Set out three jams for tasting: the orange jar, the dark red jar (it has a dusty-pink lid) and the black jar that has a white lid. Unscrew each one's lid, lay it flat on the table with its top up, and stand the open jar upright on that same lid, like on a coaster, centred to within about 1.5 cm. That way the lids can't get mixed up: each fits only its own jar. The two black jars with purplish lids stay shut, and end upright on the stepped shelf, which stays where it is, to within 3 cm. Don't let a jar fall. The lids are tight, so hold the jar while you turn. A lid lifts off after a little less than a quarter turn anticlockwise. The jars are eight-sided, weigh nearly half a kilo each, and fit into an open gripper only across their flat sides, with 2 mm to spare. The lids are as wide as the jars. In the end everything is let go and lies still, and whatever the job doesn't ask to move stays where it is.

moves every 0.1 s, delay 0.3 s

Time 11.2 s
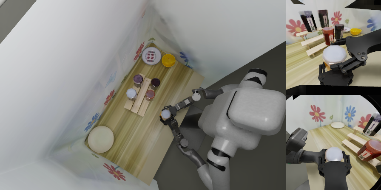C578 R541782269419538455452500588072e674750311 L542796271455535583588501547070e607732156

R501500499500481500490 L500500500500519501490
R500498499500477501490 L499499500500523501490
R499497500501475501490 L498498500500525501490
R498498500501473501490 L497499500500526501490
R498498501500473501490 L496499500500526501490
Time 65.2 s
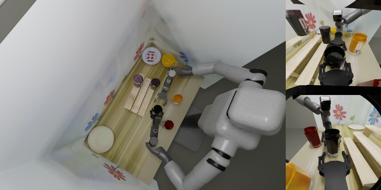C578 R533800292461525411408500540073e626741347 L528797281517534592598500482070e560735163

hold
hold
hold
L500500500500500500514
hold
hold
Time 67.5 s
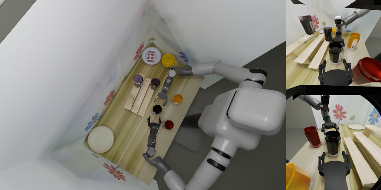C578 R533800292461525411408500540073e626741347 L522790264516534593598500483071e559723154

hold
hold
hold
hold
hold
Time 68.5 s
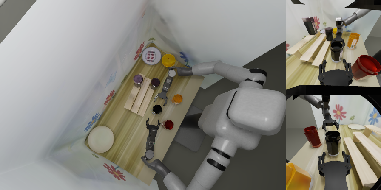C578 R533800292461525411408500540073e626741347 L520788261517534593598500482071e559721152

hold
hold
hold
hold
hold
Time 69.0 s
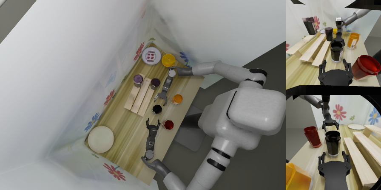C578 R533800292461525411408500540073e626741347 L520788261517534593598500482071e559721152

done
